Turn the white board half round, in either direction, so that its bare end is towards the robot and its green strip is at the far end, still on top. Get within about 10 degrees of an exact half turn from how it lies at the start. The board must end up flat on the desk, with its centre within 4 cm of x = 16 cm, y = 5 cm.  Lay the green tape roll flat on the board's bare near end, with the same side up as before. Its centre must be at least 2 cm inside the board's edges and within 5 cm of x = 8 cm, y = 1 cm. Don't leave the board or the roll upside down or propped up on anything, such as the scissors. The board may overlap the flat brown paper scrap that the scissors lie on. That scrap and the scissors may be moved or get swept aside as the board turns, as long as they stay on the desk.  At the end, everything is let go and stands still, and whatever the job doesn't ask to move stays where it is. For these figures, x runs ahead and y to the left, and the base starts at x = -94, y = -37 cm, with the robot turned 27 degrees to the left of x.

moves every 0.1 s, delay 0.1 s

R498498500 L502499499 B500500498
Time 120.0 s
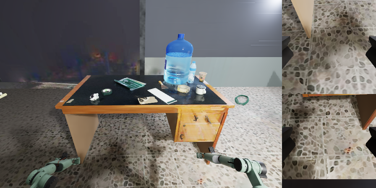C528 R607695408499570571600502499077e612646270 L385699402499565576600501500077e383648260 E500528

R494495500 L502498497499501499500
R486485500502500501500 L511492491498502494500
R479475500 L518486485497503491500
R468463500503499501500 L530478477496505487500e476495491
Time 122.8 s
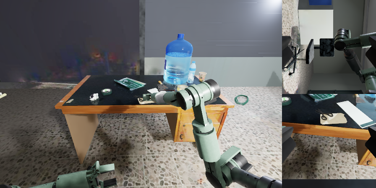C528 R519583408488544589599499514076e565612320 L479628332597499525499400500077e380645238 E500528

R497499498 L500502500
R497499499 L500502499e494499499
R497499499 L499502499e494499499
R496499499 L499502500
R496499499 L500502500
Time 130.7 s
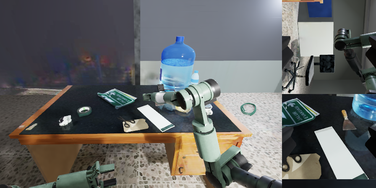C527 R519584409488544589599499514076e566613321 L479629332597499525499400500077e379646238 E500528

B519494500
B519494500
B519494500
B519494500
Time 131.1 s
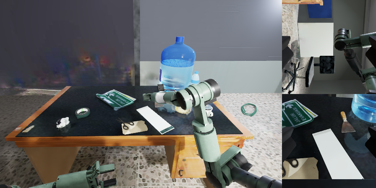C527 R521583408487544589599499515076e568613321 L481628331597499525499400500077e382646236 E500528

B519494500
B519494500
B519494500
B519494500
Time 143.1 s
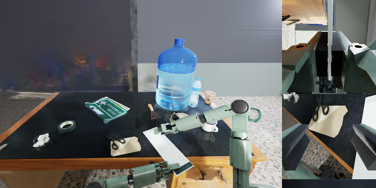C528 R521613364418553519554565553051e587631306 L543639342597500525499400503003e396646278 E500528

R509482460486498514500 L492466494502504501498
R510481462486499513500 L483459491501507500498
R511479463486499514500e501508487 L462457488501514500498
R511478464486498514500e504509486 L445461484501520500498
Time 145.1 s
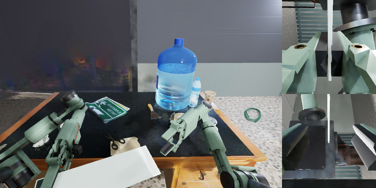C528 R519589325431501428501600500051e581621317 L446587291514500401502400500003e380612327 E500528

L498499497
hold
hold
hold
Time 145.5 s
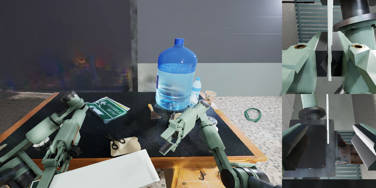C528 R518589325431500427501600500051e582620318 L445587290513500401501400501003e381613327 E500528

R498500499500500500483
R495500497500500500483
R485499489500499500488
R476499482500498500500
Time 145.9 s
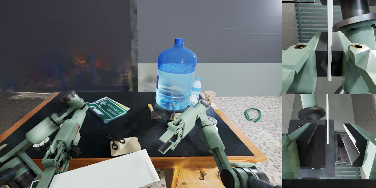C528 R516588324432501427500600501031e580620317 L445587290513500401501400501003e381613327 E500528

R470500477500497500500e487505490
R467500475500497500500e487505489
R474499481500497500500
R482499487
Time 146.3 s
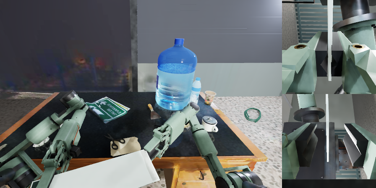C528 R503588314435501424500600501032e574622313 L445587290513500401501400501003e381613326 E500528

R490500493500499500467
R497500497500500500467
R500500500500500500479e508502503
Re508502503
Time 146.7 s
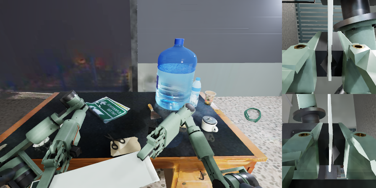C528 R501587312436500423500600500003e572622312 L445587290512500401501400500003e381613326 E500528

hold
hold
L500500500500500500540
L500500500500500500540
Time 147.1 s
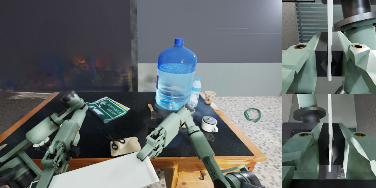C528 R501588312436500423500600501003e573622312 L445587290512500401501400500009e381613326 E500528

L500500500500500500533
L500501500500500500513
hold
hold
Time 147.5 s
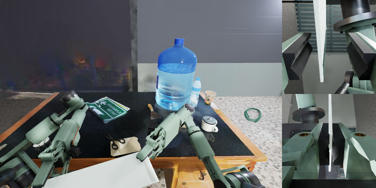C528 R501588312436501423501600501003e574622312 L445587290512500401500400500041e379613326 E500528

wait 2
L497500500
L494500500500498500500
L483500501500494500500
L474500502500491500500
R499501500e509503501 L472502509503488502500
R498502500500502500497e512505501 L473505515505487505500e464496487
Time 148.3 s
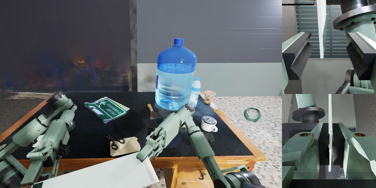C528 R500588312436501423501600501003e575623311 L436587292525501403501400499041e368612322 E500528

R494508501500507500497 L475508529510486510500e468484497
R490513502500510500497 L476512542515484514500
R488520505500515500497 L474514552519481517500
R487525508500520500497 L471515559521479519500
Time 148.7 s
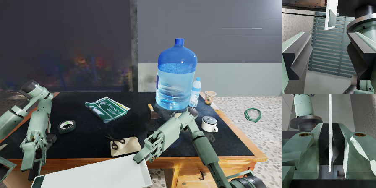C528 R497593314425501434501600501003e580630305 L425592308544527414522404481041e353602322 E500528

R490529512499522500497e525532459 L469516562522478521500
R493528515500522500497e527529458 L469515562522479520500
R500530519499523499497 L468515564522478520500
R505529521499523500497 L468515563522478521500
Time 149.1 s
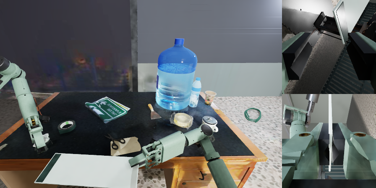C528 R493605320407501462501600501003e588642287 L412599335553565446557425466041e341587323 E500528

R511530523500523500497 L467515563522478521500
R516530525499523500497 L467515564522478521500e490485497
R523529525499523500497e523513447 L467515563522478520500e494491497
R528529526499523500497e523509446 L467514563523478520500
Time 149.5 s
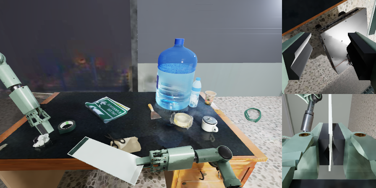C528 R500617331400500496500600501003e595648266 L399606363539591489586459471041e336578322 E500528

R535530525499523500497 L467514561522479520500
R540530525499523500497 L468513559521480520500
R545529522499522500497 L473511548517483516500
R548526520499521500497e512496451 L480509537513487512500
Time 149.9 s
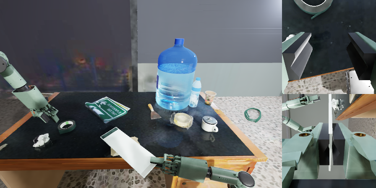C528 R517629342404501529501600501003e601650244 L386611387511596526599491492041e335577322 E500528

R541522515499517500497e514495461 L488505524508492508500
R532517510499513500497 L495502511504497504500
R520510506499508500497 L498501505
R509504502500503500497e510499493
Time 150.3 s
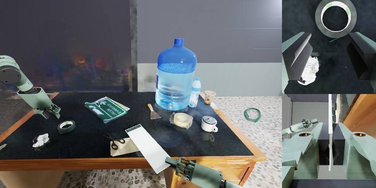C528 R531637347412501548501600500003e604648231 L383613394501594534600500499041e336577322 E500528

R503501500e511500498
hold
hold
hold
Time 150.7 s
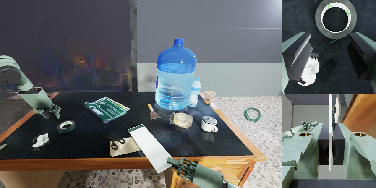C528 R531636347413500549501600500003e605648229 L382613394501594534600500499041e336578322 E500528

hold
R501501501 L499502501
L499504502
R502505501 L496513508
R504509501e511500501 L493522514
R505511502e513500502 L491530520
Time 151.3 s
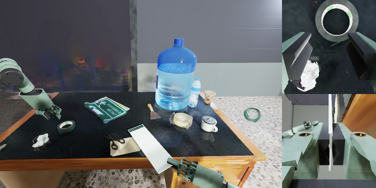C528 R532638347413500549501600501003e606648229 L381618397501594535600499499041e336580321 E500528

R506512502 L490534523
R504509501 L491533519
R503506501 L492531516
R502503501500499500527 L495525510
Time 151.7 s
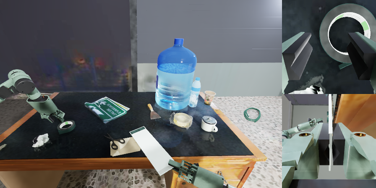C528 R534642348413500549501600501003e609648230 L378631406501594535600499499041e337584319 E500528

R501501500500499500527e507500503 L498520504
R500500499500500500523 L499516501
R500500499500500500506 L499514500
R504500494 L500509500e503508499
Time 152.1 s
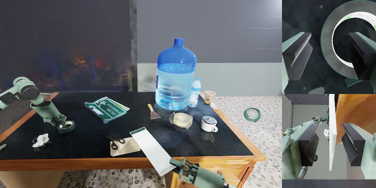C528 R534642348412500548501600501029e611648229 L377638407501594535600499499041e337587318 E500528

R507500489 L500506500e503507500
R511501482 L500504500499500500460
R514501477 L500501500499500500460
R512501479502499498500 L500501499500500500471
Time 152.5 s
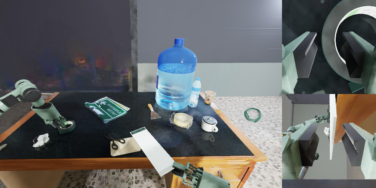C528 R538642341412500548500600501029e613646224 L377640408501594534600499499016e338589318 E500528

R509501484504498496500 L500500500500500499485
R502501490511496491500 L500500500500500500486
R497500495518494487500 L500500500500500500486
R495500496525492482471 L500498500
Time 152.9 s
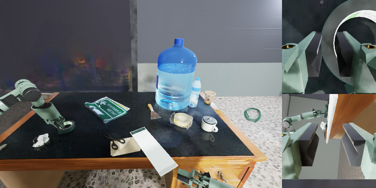C528 R540642336410504544513598518029e618645223 L377640407501594534600499499015e338589318 E500528

R494499496530490479471 L500497500
R493499496531489477482 L500489500
R493499496532489476500 L500481500
R493500496533489476500 L500473501
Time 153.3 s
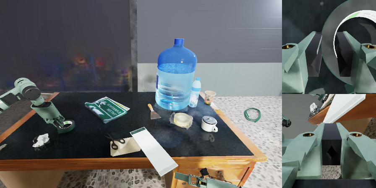C528 R537642334407517534536569563000e626646231 L377636407501594534600499499015e338587319 E500528

R494501497532489477500 L501470501
R494500497531490478500 L500472501
R494500497529491479500 L500476500
R496500498522493484500 L500486500
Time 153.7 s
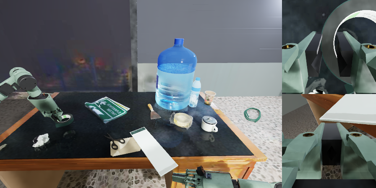C528 R534642332411533531538519590000e633646239 L377625407501594534600499499015e339582322 E500528

R497499499516495488500 L500493500
R498501500509497493500 L500497500
R500501500503499497500
hold
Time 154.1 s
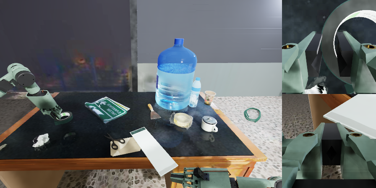C528 R534642332414538532535500594000e636645243 L377623407501594534600499499015e339581323 E500528

hold
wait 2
R498500502 L502500500
R497500504 L504499499
R496500507 L513496497500502500490
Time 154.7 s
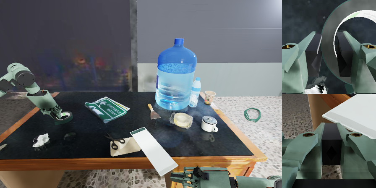C528 R533641333414539532535499594000e636645245 L377623407501594534600499499015e340581324 E500528

R494500510 L521493496500503500490
R492499512 L533490494500505500490
R492498512 L541488492500506500490
R491498516 L545489492501507500490
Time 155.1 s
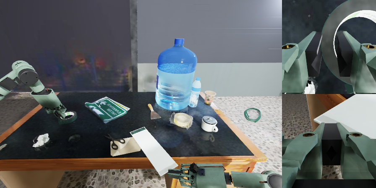C528 R531641338414539532535499594000e633646251 L390619405503594533600499493015e345580327 E500528

R488498520 L547492491501507500490
R487498523 L549496490500507500490
R487498523 L548499491500507500490
R486499523 L548500491500507500490e531508514
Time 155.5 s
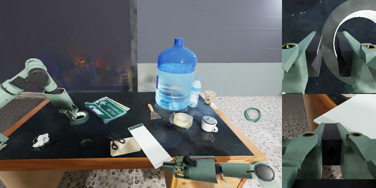C528 R526641347414539533535499594000e628647260 L410617400507594533598499483015e355581334 E500528

R486499523 L547501491500507500490e533509513
R486499523 L549502490500507500490
R487499522 L548502490500507500490
R500500500 L500500500500500500490
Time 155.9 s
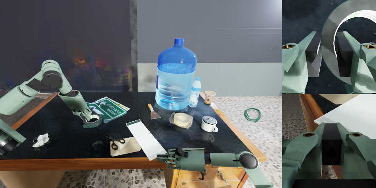C528 R521640354414539532535499594000e624647268 L430618396510594532596499472015e365583338 E500528

R500500500 L500500500500500500490
L511501498
L508501498
hold
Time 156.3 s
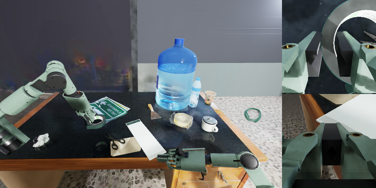C528 R522640354414539532535499594000e625647267 L431618396510594532596499471015e368583339 E500528

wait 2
R501498499 L502500500
R501495498 L504500499
R504489495 L513501497500502500490
R505483492 L522501495500504500490
